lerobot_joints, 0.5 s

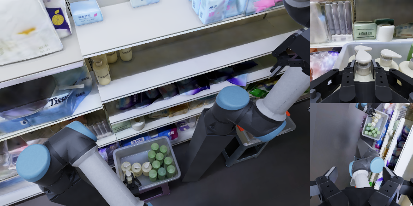R joints -132 -112 66 -40 -95 14, -196 -268 602, 10 -2 -99, 96 27 9, 85. L joints -265 19 90 -126 -63 -172, 17 121 -491, 96 -7 -26, -8 -100 0, 28. Camera -327 66 939, 49 -17 -85, -34 -94 0
{"right_j1.pos": -131.7, "right_j2.pos": -111.6, "right_j3.pos": 65.6, "right_j4.pos": -40.0, "right_j5.pos": -94.6, "right_j6.pos": 14.4, "right_grip.pos": 100, "left_j1.pos": -265.5, "left_j2.pos": 19.3, "left_j3.pos": 89.9, "left_j4.pos": -126.0, "left_j5.pos": -62.7, "left_j6.pos": -172.1, "left_grip.pos": 33}

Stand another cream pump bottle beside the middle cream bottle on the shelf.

{"right_j1.pos": -131.7, "right_j2.pos": -111.6, "right_j3.pos": 65.6, "right_j4.pos": -40.0, "right_j5.pos": -94.6, "right_j6.pos": 14.4, "right_grip.pos": 100, "left_j1.pos": -264.3, "left_j2.pos": 14.6, "left_j3.pos": 95.0, "left_j4.pos": -126.2, "left_j5.pos": -63.2, "left_j6.pos": -172.3, "left_grip.pos": 0}
